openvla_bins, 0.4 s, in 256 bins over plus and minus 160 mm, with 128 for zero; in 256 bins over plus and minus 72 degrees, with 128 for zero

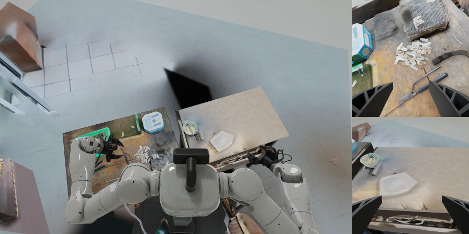R 449 192 1219, -34 -37 87, 92 -32 22, 89. L -325 201 1290, 53 25 81, -1 96 -28, 61. Camera 1347, 0 -50 -87

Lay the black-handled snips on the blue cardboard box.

128 128 128 128 128 128 253 140 138 153 127 135 183 172
